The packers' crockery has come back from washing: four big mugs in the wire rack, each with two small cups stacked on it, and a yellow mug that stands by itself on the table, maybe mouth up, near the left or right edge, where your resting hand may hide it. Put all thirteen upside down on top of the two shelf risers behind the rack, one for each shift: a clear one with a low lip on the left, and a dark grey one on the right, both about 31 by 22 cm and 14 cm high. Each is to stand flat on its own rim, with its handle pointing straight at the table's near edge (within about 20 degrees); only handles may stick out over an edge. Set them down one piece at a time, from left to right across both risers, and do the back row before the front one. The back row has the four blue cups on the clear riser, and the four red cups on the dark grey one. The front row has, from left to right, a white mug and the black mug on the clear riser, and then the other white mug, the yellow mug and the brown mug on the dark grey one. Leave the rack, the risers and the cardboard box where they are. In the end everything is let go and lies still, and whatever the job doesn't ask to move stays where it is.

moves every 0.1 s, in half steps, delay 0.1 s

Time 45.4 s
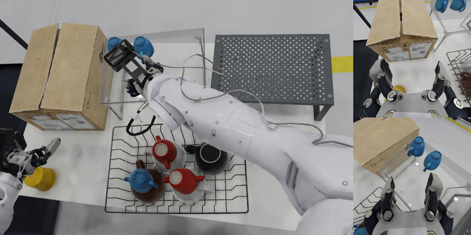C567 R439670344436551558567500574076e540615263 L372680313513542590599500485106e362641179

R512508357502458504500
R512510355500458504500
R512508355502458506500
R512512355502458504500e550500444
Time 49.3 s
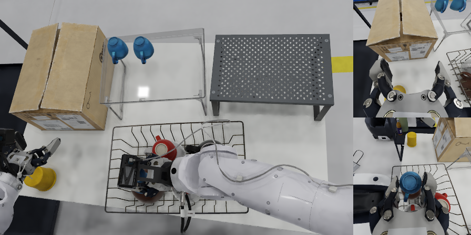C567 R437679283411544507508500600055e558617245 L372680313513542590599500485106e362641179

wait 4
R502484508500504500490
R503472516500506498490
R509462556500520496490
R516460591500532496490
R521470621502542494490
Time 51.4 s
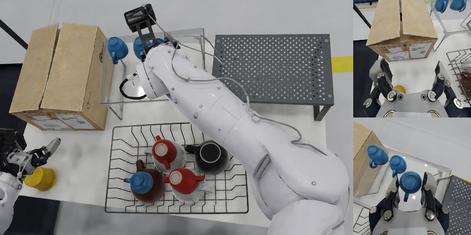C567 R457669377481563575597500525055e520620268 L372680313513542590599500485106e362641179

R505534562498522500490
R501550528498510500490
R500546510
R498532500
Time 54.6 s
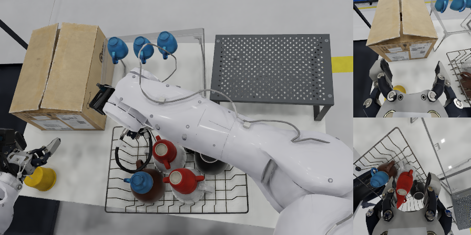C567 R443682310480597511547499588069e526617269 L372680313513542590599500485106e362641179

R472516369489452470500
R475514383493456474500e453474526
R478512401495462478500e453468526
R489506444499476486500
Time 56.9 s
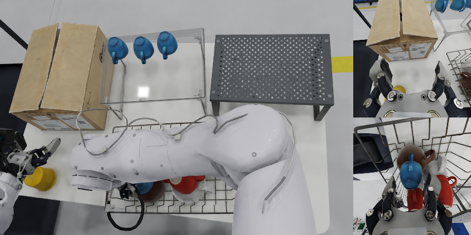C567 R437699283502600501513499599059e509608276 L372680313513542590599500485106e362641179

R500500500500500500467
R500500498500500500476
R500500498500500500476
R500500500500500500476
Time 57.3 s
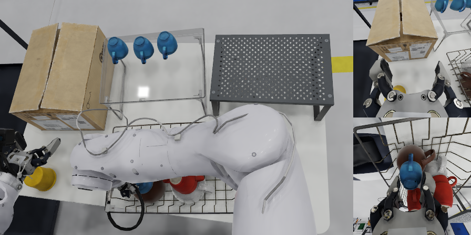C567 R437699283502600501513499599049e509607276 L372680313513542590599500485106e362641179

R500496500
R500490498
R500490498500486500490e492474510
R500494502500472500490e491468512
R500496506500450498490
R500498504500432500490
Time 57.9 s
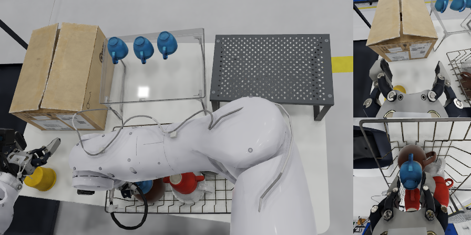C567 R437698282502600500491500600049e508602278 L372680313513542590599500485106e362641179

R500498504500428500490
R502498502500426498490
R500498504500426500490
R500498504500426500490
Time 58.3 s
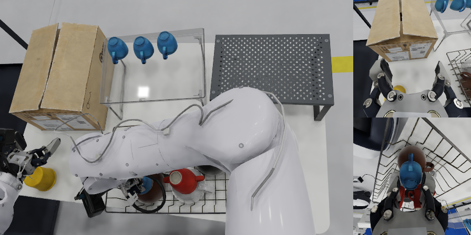C567 R437698282501600500439501580049e506598279 L372680313513542590599500485106e362641179

R502498502500426498490e496488502
R500498500500426498490e494488502
R500498500500430500490
R500498500500432498490
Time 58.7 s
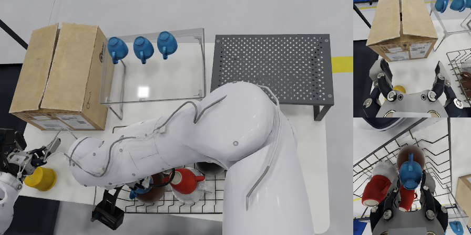C567 R437698282502600501406501535049e505594280 L372680313513542590599500485106e362641179

R502500500500456498490e472456505
R502500506502476498490e470456503
R502504508502490498490
R502506506
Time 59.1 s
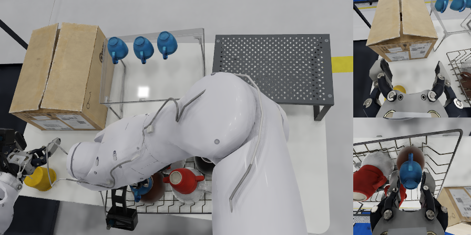C567 R438698282503600501401502513049e501588280 L372680313513542590599500485106e362641179

R500504502500500500516e486482501
R498502500500500502516e486482501
R502500502502500500514
hold
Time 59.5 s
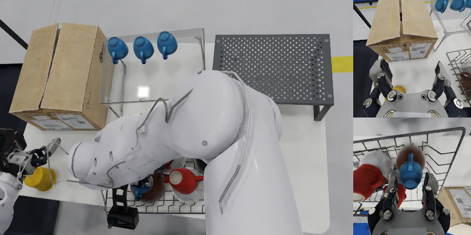C567 R438699282502600501401502514063e499586280 L372680313513542590599500485106e362641179

hold
hold
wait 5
R500500502506498498500
R500500502514496497500
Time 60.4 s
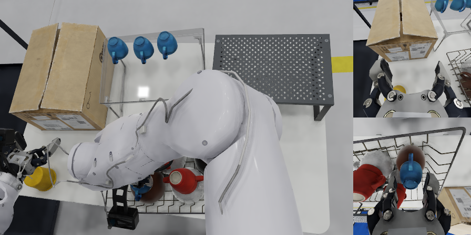C567 R438699283503600504401502514064e498586280 L372680313513542590599500485106e362641179

R500500500532490497500e464476496
R500500500546486496500e450476492
R504498498554482494500
R502498496554482496500
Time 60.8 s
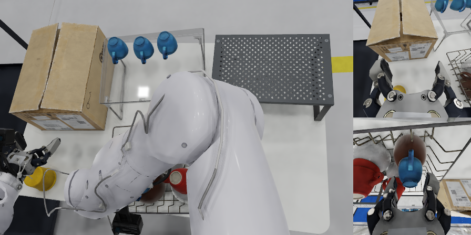C567 R437698286503594535400500507064e491585279 L372680313513542590599500485106e362641179

R502504490550482498500
R500506490548484500500e475570485
R501512488532488499500e495570488
R501524482514494499500
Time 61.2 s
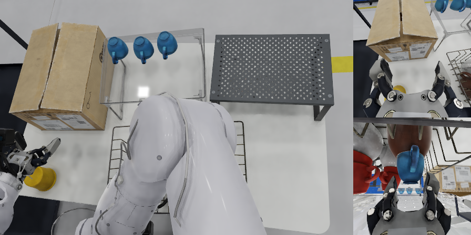C567 R437698285498576564400500497064e485592277 L372680313513542590599500485106e362641179

R502514496506498500465
R498506498502500500465
R498500500502500500476
R498500498500500500477
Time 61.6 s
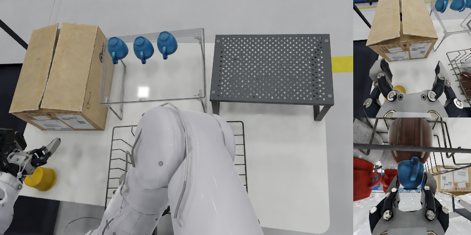C567 R438700285498574567400500496054e485597276 L372680313513542590599500485106e362641179

R498502498500498500477
R498502500
R500496500
R500490498
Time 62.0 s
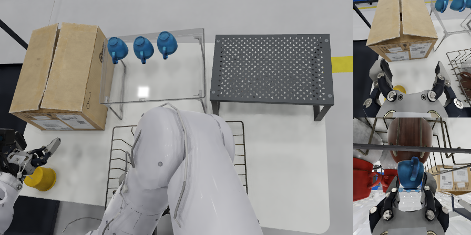C567 R438700285497574567400500496054e485596276 L372680313513542590599500485106e362641179

R500472500e518490507
R498456504e521480511
R500464504
R498476504
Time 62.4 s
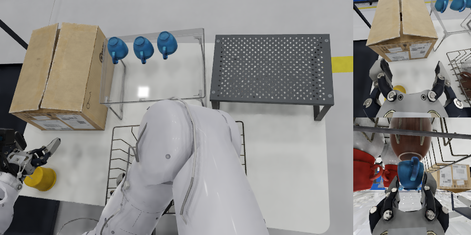C567 R438694284497575567400501496054e487594277 L372680313513542590599500485106e362641179

R500488504
R500494504
R500496504
R500496504
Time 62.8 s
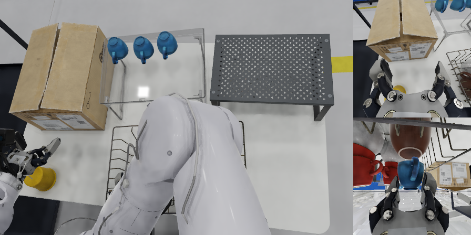C567 R438693285497575567400501496054e487593277 L372680313513542590599500485106e362641179

R500498504
R500498502
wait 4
R502488508
R505476516
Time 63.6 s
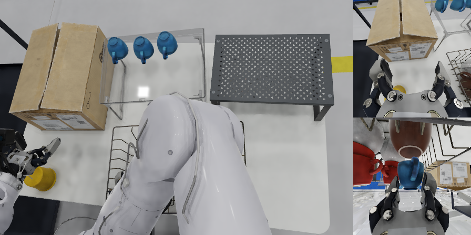C567 R438691285497574567400501495054e490589278 L372680313513542590599500485106e362641179

R518430553498498500490
R532392583498496500490
R542360624504496502490e584340498
R548354634502494502490e587332476
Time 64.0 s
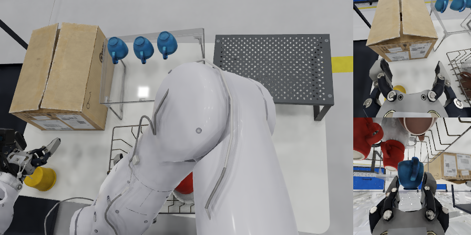C567 R443675299495577564400500492054e500573279 L372680313513542590599500485106e362641179

R553372646506494500490
R555402644506496500490
R558440642502496500490
R558458642502496500490e519454477
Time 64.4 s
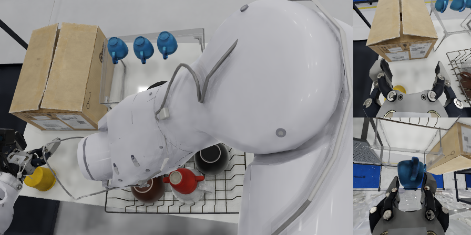C567 R452655326490576564401500485054e513553274 L372680313513542590599500485106e362641179

R560470639502496500490e507474486
R558472640502494498490
R560496637500496498490
R558516638502496498490
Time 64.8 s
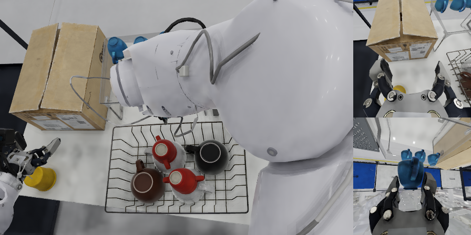C567 R462650354486576564402499479054e515552274 L372680313513542590599500485106e362641179

R556556628500496498490
R554582624498494498490e482620541
R544604596e477636533
R533612571498500500490
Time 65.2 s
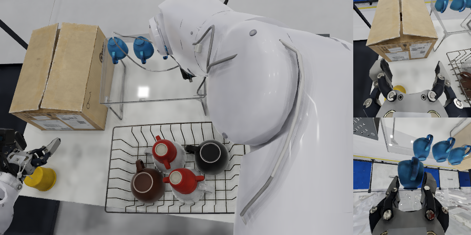C567 R473662380484575564403500475054e511569279 L372680313513542590599500485106e362641179

R511606530
R506592506
R500560496
R500534496
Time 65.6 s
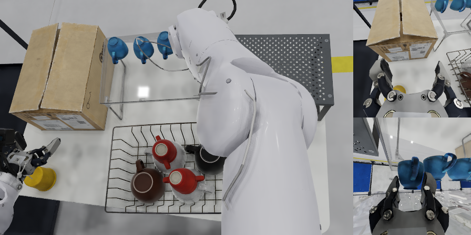C567 R474679384483576563403499475054e507587281 L372680313513542590599500485106e362641179

R498514498500500498514
R498508498500498498508
R498504498500498500506
hold
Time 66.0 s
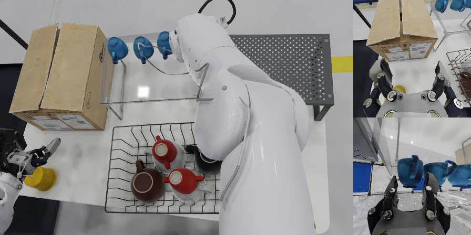C567 R474680384483576563403500474061e506589280 L372680313513542590599500485106e362641179

R500504498
R500504498
R500504498
hold
hold
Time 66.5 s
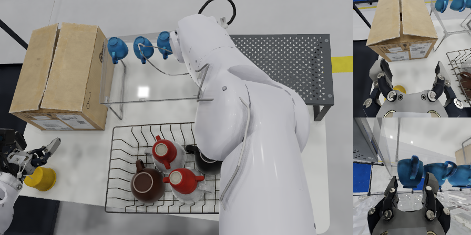C567 R474680384483576563403500474061e506589280 L372680313513542590599500485106e362641179

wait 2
R500488500
R500474500
R502452500498504500500
R502436498
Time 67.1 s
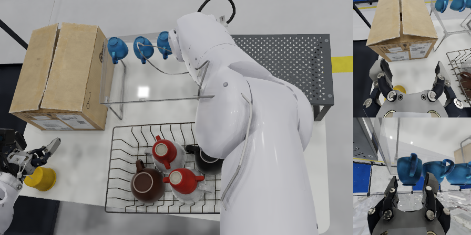C567 R474677383484577562403500475061e507585281 L372680313513542590599500485106e362641179

R495454482490518498500
R494482464482532497500
R477500441472542501516
R475504427464552504516
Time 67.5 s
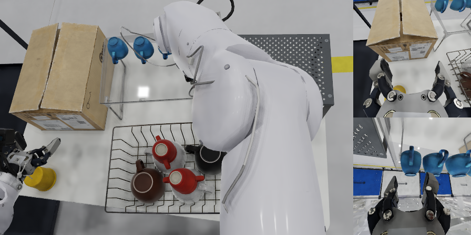C567 R475673375499585553400499498066e506578281 L372680313513542590599500485106e362641179

R471502425464556508511
R471502427466556512500
R475506427467556518500
R477510425467558520500
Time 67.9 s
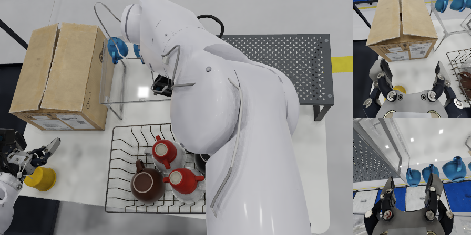C567 R470674359509596526409497541076e502578280 L372680313513542590599500485106e362641179

R479510425469558523500
R481510427473558527500
R485512425475558531500
R491508424477562529500
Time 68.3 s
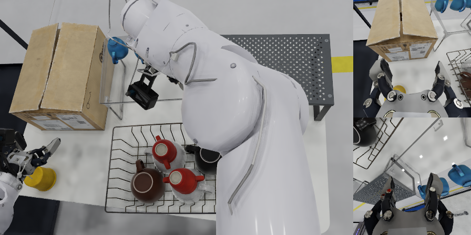C567 R464677343495600504435494575076e508578280 L372680313513542590599500485106e362641179

R490506422481564533500
R484506419484562537500e587466486
R490504418488558537500e591470478
R497506424494556534500
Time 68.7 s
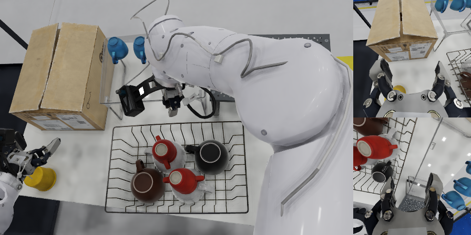C567 R460679328470595502478491597076e525575278 L372680313513542590599500485106e362641179

R492506418498558538500
R486506417502558538500
R486510411504556538500
R482510409508556538500
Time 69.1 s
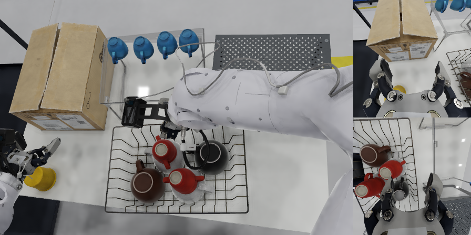C567 R457680314450583524525487596076e543578270 L372680313513542590599500485106e362641179

R484510417507548532500e562572457
R485510423507540528500e542578464
R490506450505526518500
R492508464500510508500
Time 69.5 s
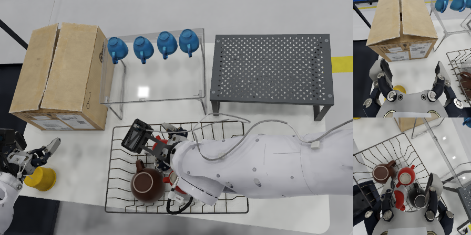C567 R455681301446571545554489583076e552589264 L372680313513542590599500485106e362641179

R496498492502504504500
R498498496
hold
hold
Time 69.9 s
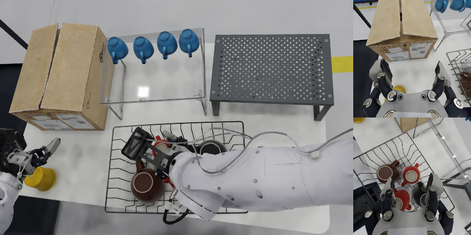C567 R455681300445569547556489582076e553591263 L372680313513542590599500485106e362641179

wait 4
R498502500
R498504502
R496516506
R492526510
R490538510
R489544513
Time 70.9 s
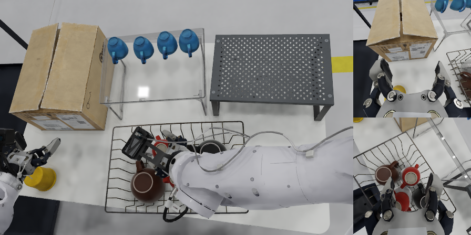C567 R454686302445569547556489582076e551594264 L372680313513542590599500485106e362641179

R490540510498502500500
R490534508
R492522504
R496512502
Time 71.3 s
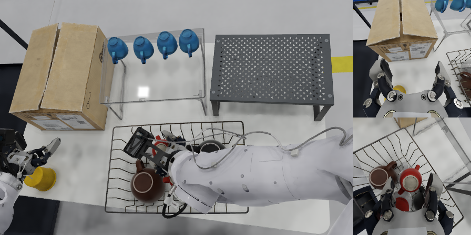C567 R452692304445569547556489582076e548598266 L372680313513542590599500485106e362641179

R498504502500500500460
R500502502500500500460
R500502500500500500467
R500502500500500500477
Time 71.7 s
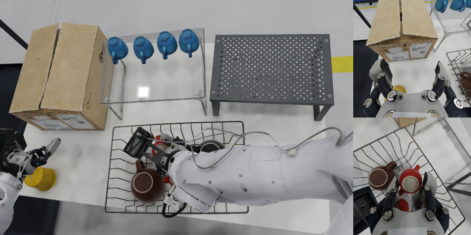C567 R452692304445569547556489582056e547598266 L372680313513542590599500485106e362641179

R500502500500500500477
R500502500500500500477
R500494500
R500484500
R500458500
R500434502
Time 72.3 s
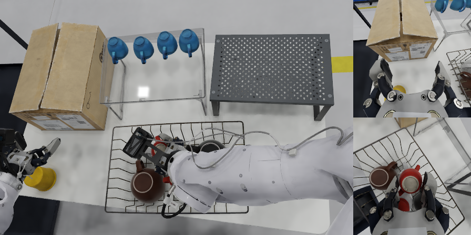C567 R452690303445570546556490582056e548597266 L372680313513542590599500485106e362641179

R500442506e522478489
R500460508e518490489
R500482504
R498492502
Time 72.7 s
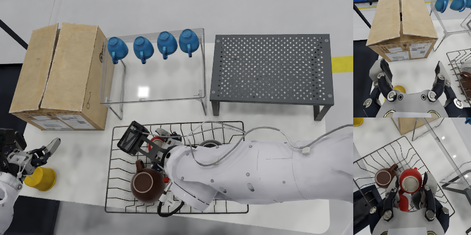C567 R452682304445570547556490582056e551594264 L372680313513542590599500485106e362641179

R500494502
R500496502
R500496502
R500496504
R500496504
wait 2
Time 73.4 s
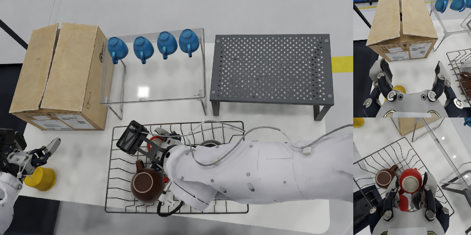C567 R452681304445569547556489582056e551593264 L372680313513542590599500485106e362641179

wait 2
R504486506498502498490
R511470514
R530460549498508500490
R550462578496516498490
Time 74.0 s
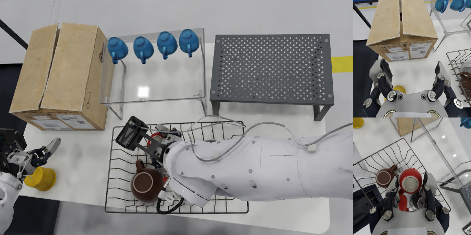C567 R454677307446571546558491581056e553590263 L372680313513542590599500485106e362641179

R571472609496522496490
R578480621494522498490e515496487
R586486626492524496490e508504492
R584490624492524498490
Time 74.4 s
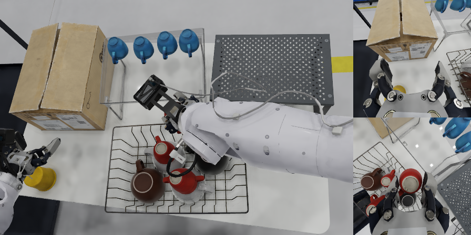C567 R469673330455575549569493572056e555587262 L372680313513542590599500485106e362641179

R581490620492524498490
R579490621492524498490
R578486623494522498490
R580486623492522498490e459518530
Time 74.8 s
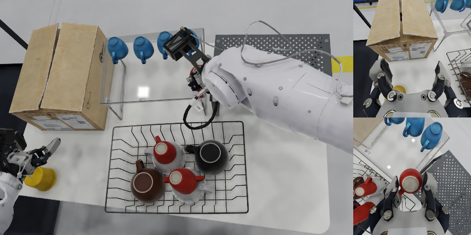C567 R486671354464578551579497561056e551588265 L372680313513542590599500485106e362641179

R575494619492522498490e447528534
R571506613492522500490
R550534578494516500490
R532548555496512500490
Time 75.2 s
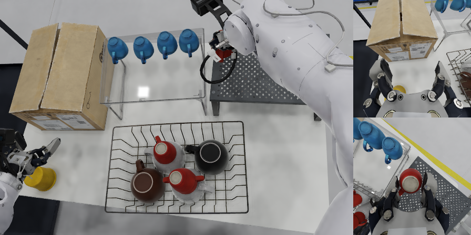C567 R500671376472581551587499549056e540593271 L372680313513542590599500485106e362641179

R511560522496506500490
R502556506
R496542498
R498526498
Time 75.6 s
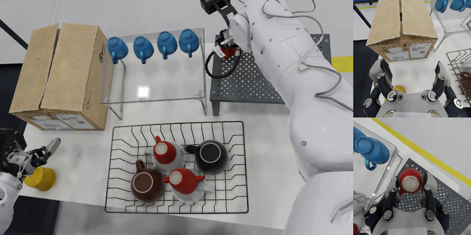C567 R502681379473582550588500547056e532598274 L372680313513542590599500485106e362641179

R498510498500500500514
R498506498500500500508
R500504498500500500505
R500504498
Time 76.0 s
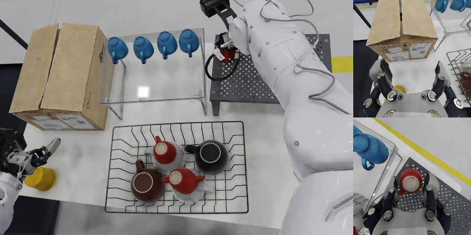C567 R502681379473582551588500547063e531599274 L372680313513542590599500485106e362641179

R502504498
R502504500
R502504498
R498504498
hold
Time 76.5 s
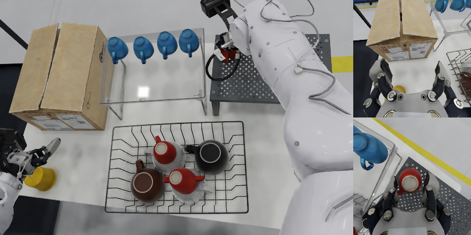C567 R502682379473582551588500547063e531599274 L372680313513542590599500485106e362641179

hold
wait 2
R500490500
R500478500
R500444498
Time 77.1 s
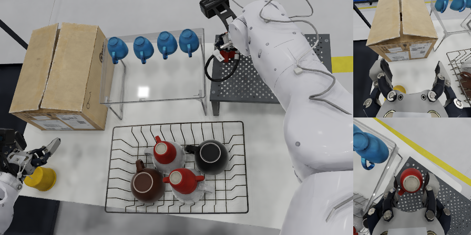C567 R501681378473582550588500547063e533597274 L372680313513542590599500485106e362641179

R498414496
R481426475496496498500
R464454452490492494500
R442492419484488491500
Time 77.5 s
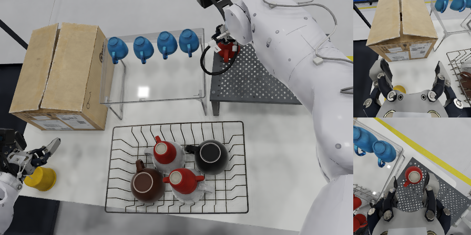C567 R498669373474585546587500549063e539591272 L372680313513542590599500485106e362641179

R431512399481486489500
R425526387479484487509e514508491
R425526387479484487509e504514496
R419528386479484489506
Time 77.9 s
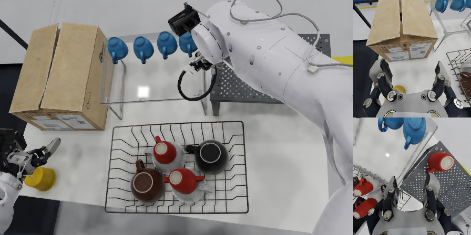C567 R484674351479593531582499557070e541589272 L372680313513542590599500485106e362641179

R421530385479484485500
R421530383479484485500
R421526385479484485500
R423526385481484483500e453524516
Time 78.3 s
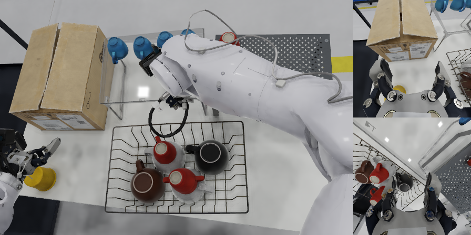C567 R469680328488598515577499564071e536591274 L372680313513542590599500485106e362641179

R421528385481484483500e445530517
R425526395481486487500
R436522411485486489500
R461514444492492492500
